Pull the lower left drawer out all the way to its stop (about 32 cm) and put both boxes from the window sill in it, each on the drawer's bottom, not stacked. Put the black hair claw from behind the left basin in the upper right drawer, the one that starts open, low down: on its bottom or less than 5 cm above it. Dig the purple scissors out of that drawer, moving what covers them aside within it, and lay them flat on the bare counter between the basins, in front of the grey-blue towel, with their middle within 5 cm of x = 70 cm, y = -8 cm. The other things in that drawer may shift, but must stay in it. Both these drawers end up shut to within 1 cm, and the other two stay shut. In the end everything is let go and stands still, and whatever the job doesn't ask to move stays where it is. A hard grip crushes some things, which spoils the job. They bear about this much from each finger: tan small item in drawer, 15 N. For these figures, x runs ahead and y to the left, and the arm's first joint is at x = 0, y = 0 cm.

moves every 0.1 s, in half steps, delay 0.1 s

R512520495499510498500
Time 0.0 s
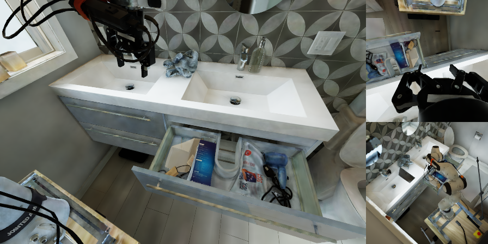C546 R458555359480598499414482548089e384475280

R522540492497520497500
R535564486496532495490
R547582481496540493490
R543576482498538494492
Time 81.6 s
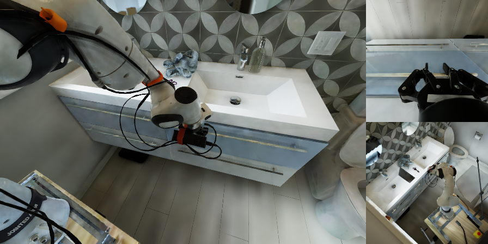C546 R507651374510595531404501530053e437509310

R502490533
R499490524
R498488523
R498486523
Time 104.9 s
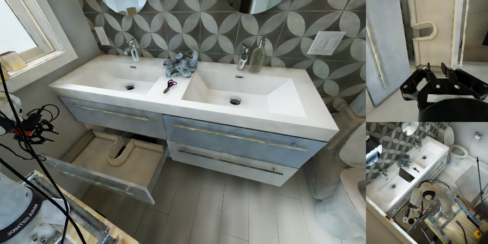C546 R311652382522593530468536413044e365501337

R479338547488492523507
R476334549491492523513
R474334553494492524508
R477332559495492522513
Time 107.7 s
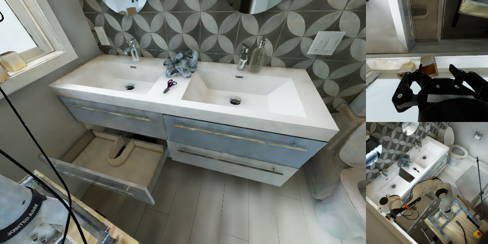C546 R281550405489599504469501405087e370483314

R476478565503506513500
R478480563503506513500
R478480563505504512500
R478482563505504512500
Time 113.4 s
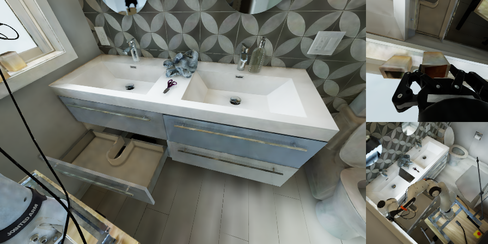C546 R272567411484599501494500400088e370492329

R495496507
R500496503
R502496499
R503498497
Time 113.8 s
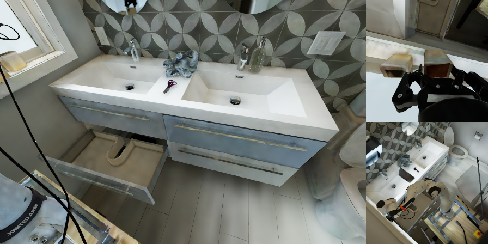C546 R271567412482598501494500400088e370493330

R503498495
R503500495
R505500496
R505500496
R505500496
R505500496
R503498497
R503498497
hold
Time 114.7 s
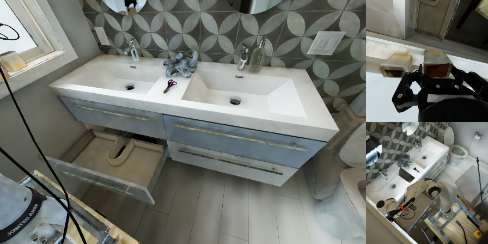C546 R271567412483598501495500400088e370493330

hold
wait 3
R502498499500500500460
R502498499500500500460
R502498499500500500460
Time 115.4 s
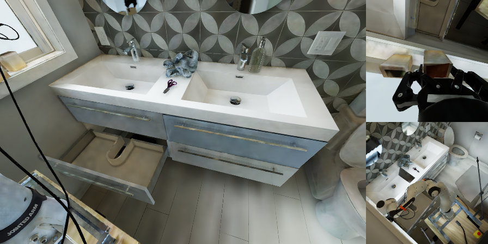C546 R271567412483599501495500400080e370493330

R502500499500500500460
R502502499498500501460
R500504500498502501460
R500504500500502503460
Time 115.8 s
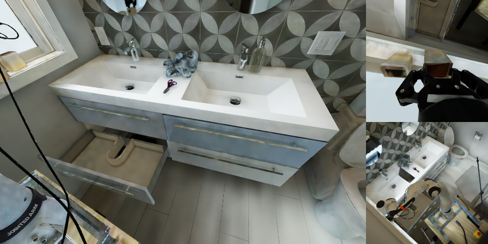C546 R271567412483599501495500400067e370493330

hold
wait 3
R507482496
R516462494
R545460488
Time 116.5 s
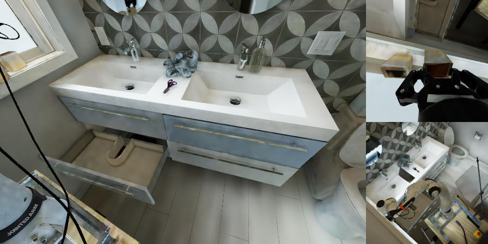C546 R272567412482598500494499400067e370492329

R570462480502502499490
R583470477
R591486475503504497490
R591498475505504496490
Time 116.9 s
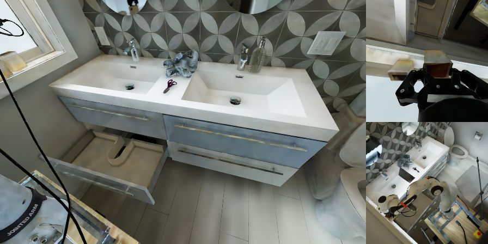C546 R281563411481598499492498400067e374488324

R593506474506506498490
R568504479507504496490
R558520485507504496490
R551538489507506496490
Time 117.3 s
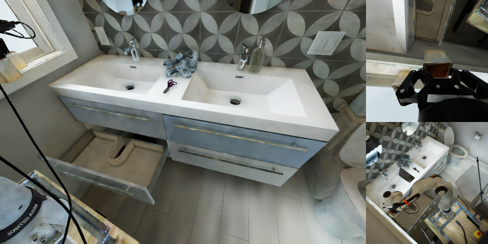C546 R294565408481598499488497401067e377482314

R548552491507506496490
R533538493506504498490
R526544496506504498490
R518548500507504499490
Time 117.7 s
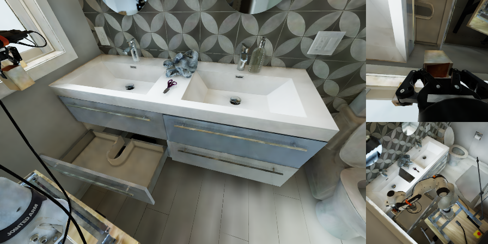C546 R302574407482598500484497401067e376480309

R518560503507506499490
R511546504506504500490
R507550505504504499490
R498556507506504500490
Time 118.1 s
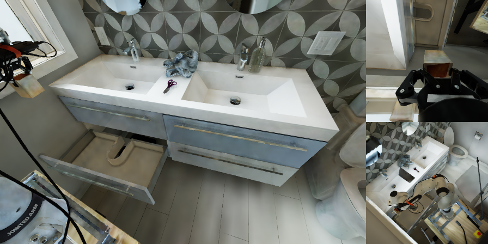C546 R308585406483598501480498402067e377480310

R495570510506504500490
R487556509
R478564508503502500490
R472568511
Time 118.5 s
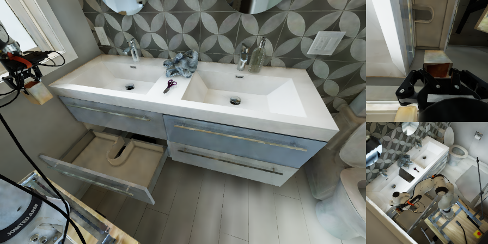C546 R311595406483599502477498403067e378482312

R469580510504502502490
R468564509
R465570509503502503490
R464574510
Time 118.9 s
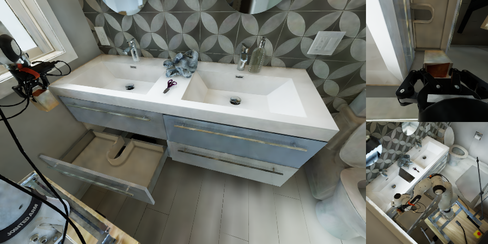C546 R312606406483599503474499403067e380485318

R462584508503502500490
R461566507
R460572505
R462576508503500500490
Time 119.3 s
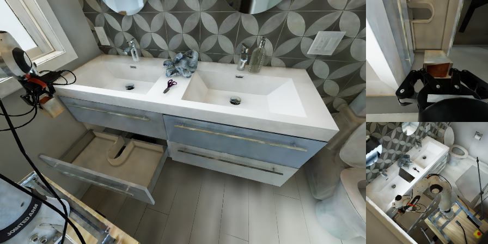C546 R312618406484599503472499404067e381489325

R462588508503502500490
R461572507
R460576505
R460582508504500502490
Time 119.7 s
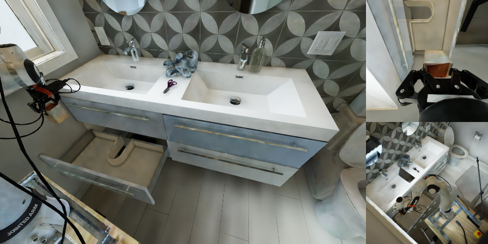C546 R312629405484599504470499405067e380494332

R459592511504502502490
R459576511
R458580509
R458586512503500500490
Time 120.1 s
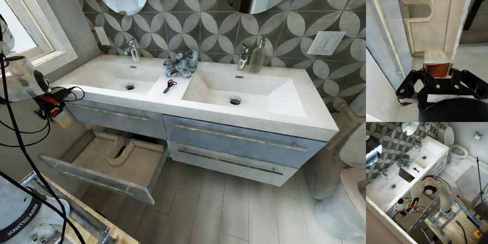C546 R312640405483598505467499405067e378499337

R459596511
R458582509502500499490
R455588506
R457592508501500502490
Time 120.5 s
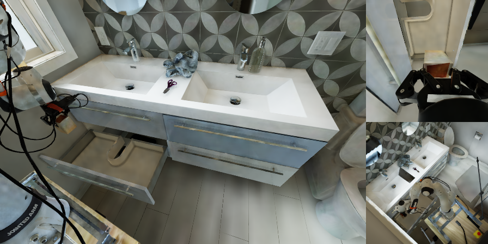C546 R311651405484599505465499406067e375506343

R458602509
R458588507
R458594507502498499490
R458598507
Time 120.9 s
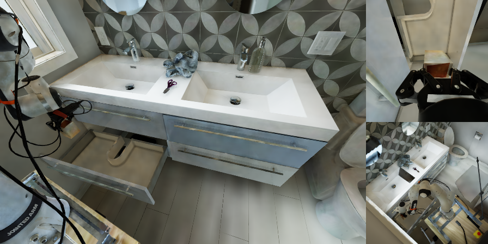C546 R311662405483598505463499407067e371513348

R458608507502498499490
R457588505
R457594505
R458600507503498500490
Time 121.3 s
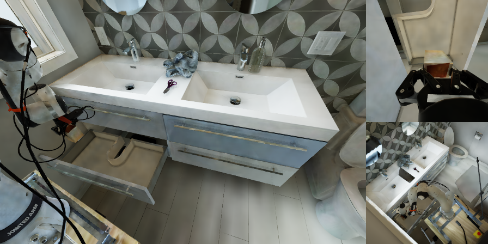C546 R310674406484599505462499407067e367522352

R460606505
R459616504
R457622502
R456622503
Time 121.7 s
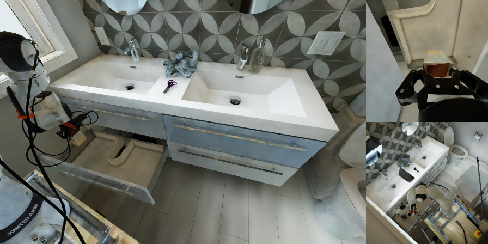C546 R309685407484599506461499408067e364531355

R457624505
R457626505
R459624504503494500490
R459622504503494500490
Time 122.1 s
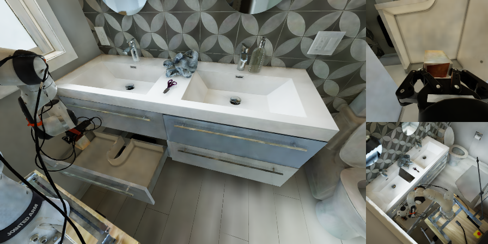C546 R308699408484599506460499408067e361544358

R459616501503492500490
R460606500503492500490
R462590498503492500490
R465578496502492499490
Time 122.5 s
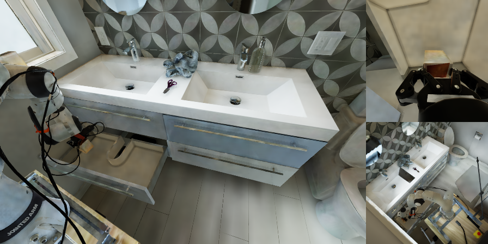C546 R307711409484598506460499409067e360556358

R466570494502492499490
R469560492502490499490
R471556488499490498490
R473552484499492498490
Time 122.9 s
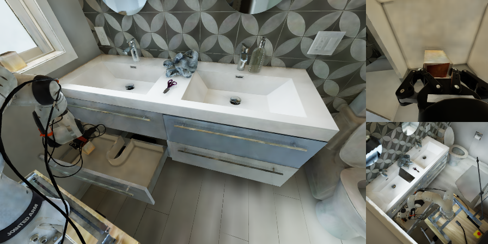C546 R306717411483598507460500408067e359563358

R473548481499492498490
R472548479499492498490
R472548479499492498490
R471548478497492497490
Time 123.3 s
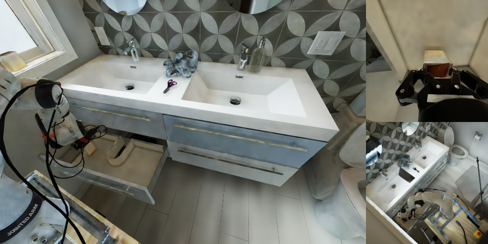C546 R306720412483598508460501408067e359566357

R471544478497492497490
R472538476497492497490
R473534478497492497490
R475530477496492498490
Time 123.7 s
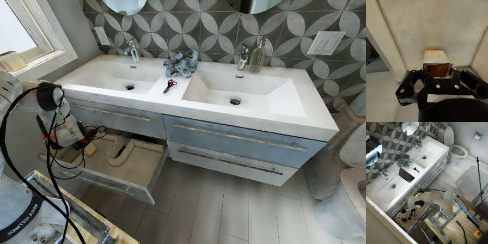C546 R306722412483598508460501408067e359569357

R476528475496492498490
R476528475496492498490
R478526477496494498490
R483518486
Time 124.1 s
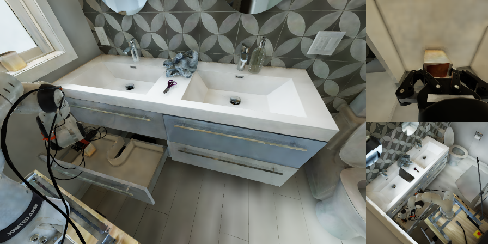C546 R304724410483598507462500408067e358570357

R490510495
R498506494
R498508494
R499508493
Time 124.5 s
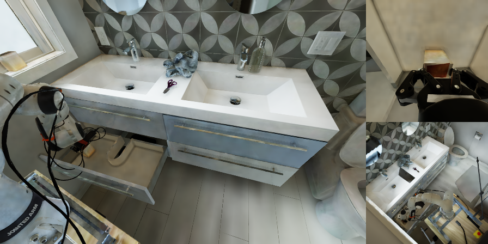C546 R303725410484598506463500407067e357572356

R499508493
R499508493500500500517
R499508493500500500517
R499508493500500500517
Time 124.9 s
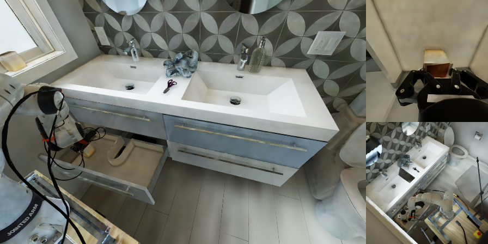C546 R303725410484599506463500407070e357572356

R500506494500500500510
hold
R501494504
R503494503
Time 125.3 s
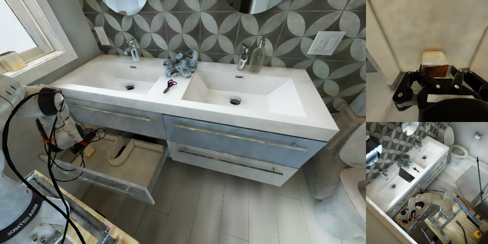C546 R303727408484599506464500407084e357573356

R503494503
R503494500
R503494500
R503494500
R503494500
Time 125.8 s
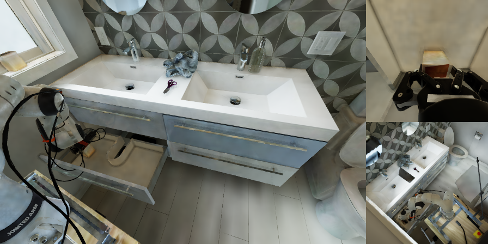C546 R302726409484599506464500407084e357573356

R507468499
R511442501
R513414497
R516396491
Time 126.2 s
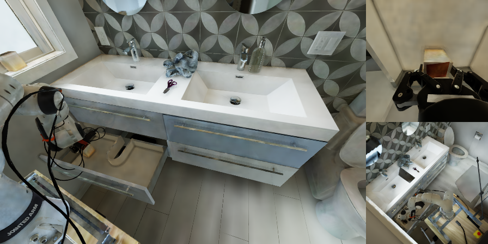C546 R302723410483598507463501407084e357570356

R505372485
R496354480
R484340475
R475330471
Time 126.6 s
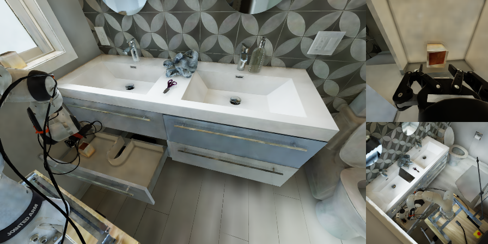C546 R301708412483598509463502407084e358556358

R474326467495500497500
R479328466493500495500
R486328468493500495500
R490328469493500495500
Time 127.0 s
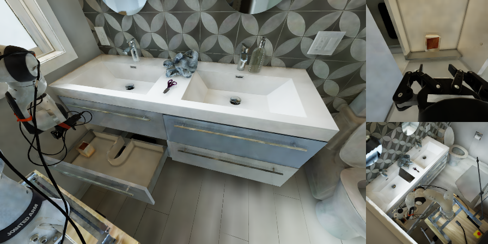C546 R294684413482598510463502407084e358536355

R499328472492500496500
R506328474493500498500
R519330479494500500500
R527332482494496500500
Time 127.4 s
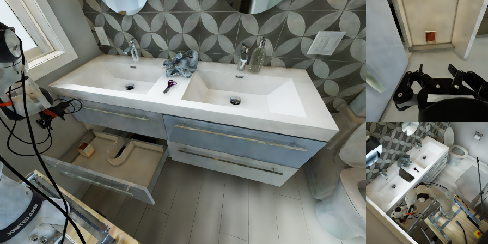C546 R291660413481598510463502407084e363519349

R537334485494494502500
R542334488495494504500
R546336490495494504500
R549336490498492504500
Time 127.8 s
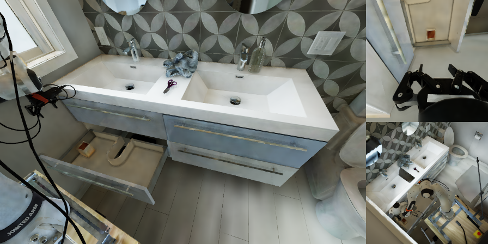C546 R294636415479597510463501407084e371504341

R546336490498492504500
R543338489498492504500
R542338491498492504504
R540338492498492504500
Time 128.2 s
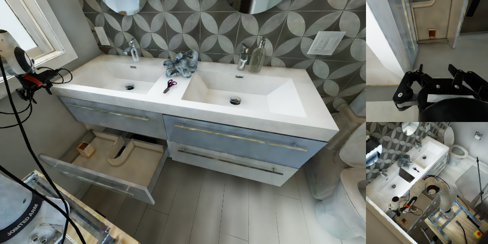C546 R300612417475596510464501407084e378493330

R536336496500492506500
R531334500501492507500
R513332512501490510500
R495332525503490513500
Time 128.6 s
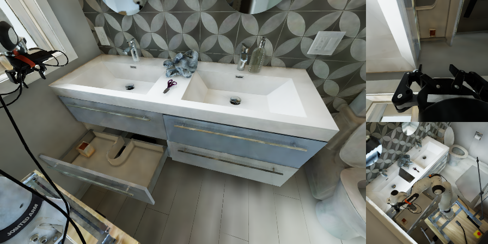C546 R306590419473596510465500406088e379485319

R464340541504488517500
R439348555504486520500
R415362567502484524500
R396374575501482528500
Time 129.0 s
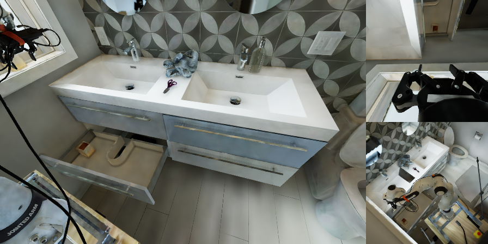C546 R304568426469594514467503406088e378483314

R395408571499484527500
R407442563497488521500
R423468552496490517500
R436478542495492512500
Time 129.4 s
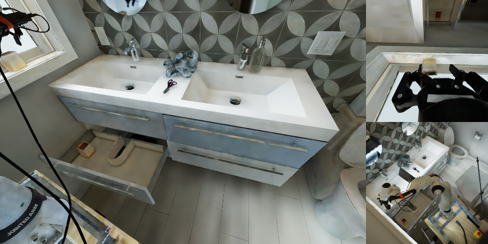C546 R291555435460590514472503404088e378487322

R446480533496494511500
R461482525496496508500
R466484519497496505500
R470488515497496503500
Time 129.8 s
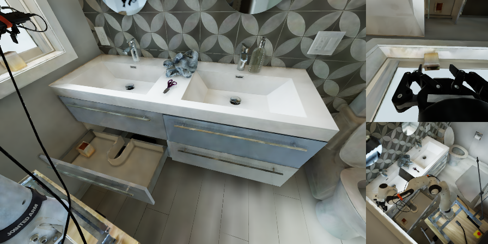C546 R285553439456589513473501404088e377491329

R471490512
R471494512
R471494512
R472496513
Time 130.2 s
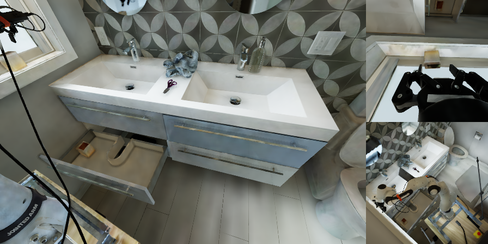C546 R282553440456589513474502404088e376493331

R478494511
R482494510
R487494506
R491494505
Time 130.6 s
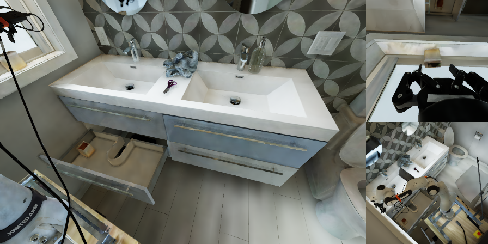C546 R279553441456589513474501403088e375494332

R493494504
R493494504
R491494502
R491496502
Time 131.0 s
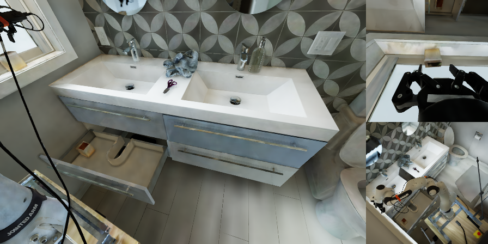C546 R279553441456589513474501403088e374495333

R496498501
hold
hold
hold
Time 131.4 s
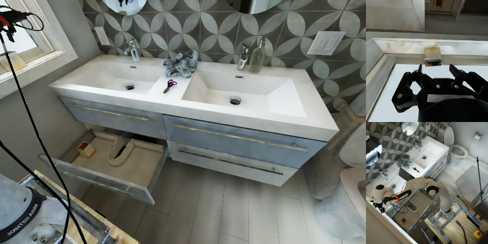C546 R278552441455589512474500403088e374496334

hold
hold
R493516501500490503500
R488532505500482503500
R478554508500480503500
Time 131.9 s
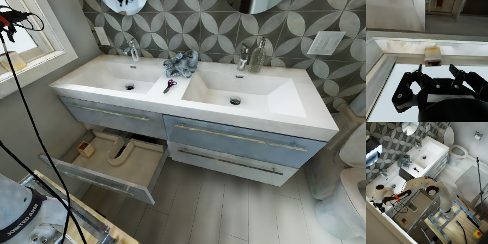C546 R278553441455589511477500403088e374497335

R471562512500482503500
R473554512498486501500
R473546512501492502500
R478536514
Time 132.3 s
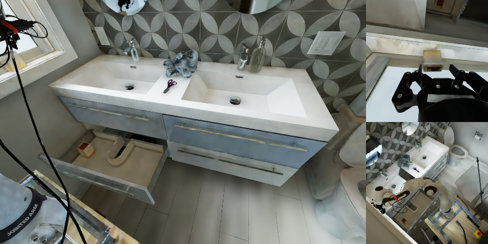C546 R275562441453588505486498401088e373501339

R483530514
R485524516
R486518517507502499500
R486516517507502499500
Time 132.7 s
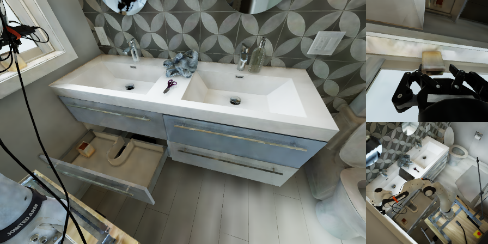C546 R273566441453588503487497401088e372503341

R487516519507502499500
R489518518507502499500
R487520519506502500500
R489516518506504500500
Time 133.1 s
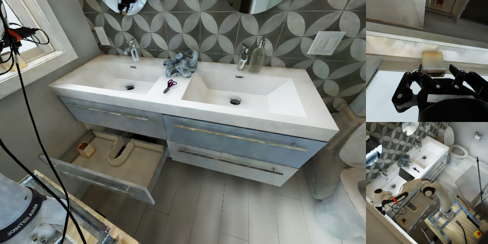C546 R272568441453588503488497401088e371504341

R491510518506504500500
R493504516507504499500
R496502517507504499500
R497500515507504499500
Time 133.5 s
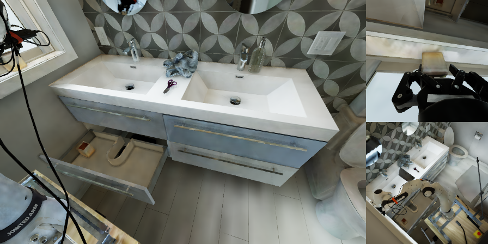C546 R271570442453588503488497401088e370505342

R497502515507504499500
R496502511
R497504505
hold
